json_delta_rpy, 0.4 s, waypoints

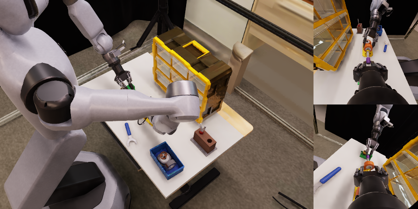R 412 9 68, 21 84 -49, 86 8 51, 54. L 406 100 60, 6 -70 -71, -100 -9 0, 22. Camera -55 -728 1128, 38 50 -78, 79 -61 0

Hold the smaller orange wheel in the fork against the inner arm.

{"right": {"position": {"x": 2.0, "y": -5.0, "z": -11.5}, "rotation": {"roll": -0.1, "pitch": 0.4, "yaw": 0.2}, "grip": 0.15}, "left": {"position": {"x": 0.1, "y": -0.6, "z": 0.5}, "rotation": {"roll": -0.2, "pitch": 0.1, "yaw": 0.5}, "grip": 0.00}}
